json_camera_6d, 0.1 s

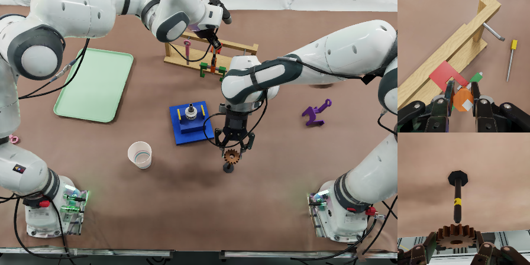R 120 83 1036, -7 93 36, 100 9 -2, 57. L 70 -342 1122, 40 18 90, 47 80 -37, 22. Camera 1100, 2 -44 -90
{"right": {"position": [0.120, 0.083, 1.036], "rotation": [0.052, -0.359, 0.932, 0.996, 0.087, -0.022], "gripper": 0.057}, "left": {"position": [0.070, -0.342, 1.122], "rotation": [0.785, -0.573, -0.235, 0.472, 0.799, -0.373], "gripper": 0.022}}

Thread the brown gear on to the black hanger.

{"right": {"position": [0.122, 0.084, 1.039], "rotation": [0.035, -0.369, 0.929, 0.997, 0.076, -0.008], "gripper": 0.017}, "left": {"position": [0.070, -0.342, 1.122], "rotation": [0.784, -0.575, -0.235, 0.473, 0.798, -0.375], "gripper": 0.000}}
